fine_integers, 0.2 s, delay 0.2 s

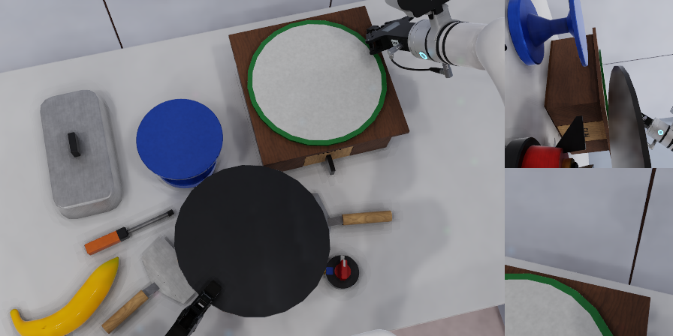R 588 -301 127, 61 20 -77, 31 -95 -1, 0. L 246 47 142, 62 -77 -11, 1 -13 99, 5. Camera 109 27 1024, 32 -8 -94, -25 -97 0
58837,-30125,12684,-28164,-4456,-10225,0,24593,4713,14156,16364,5115,5625,483

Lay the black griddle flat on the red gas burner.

58835,-30120,12684,-28161,-4453,-10224,0,22361,5161,12769,16112,5474,5158,0
